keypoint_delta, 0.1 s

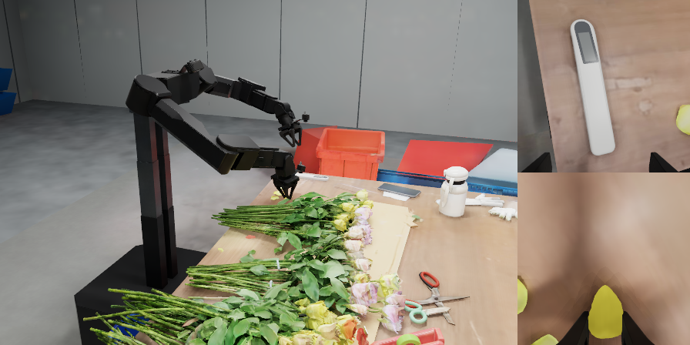R 114 773 1839, 14 98 11, 64 0 -77, 20. L 165 641 2129, 36 85 -38, -49 -17 -85, 59. Camera 788, 0 34 94, 100 0 0

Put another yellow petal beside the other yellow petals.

R500500500491500512509500490 L500500500498499496502501504
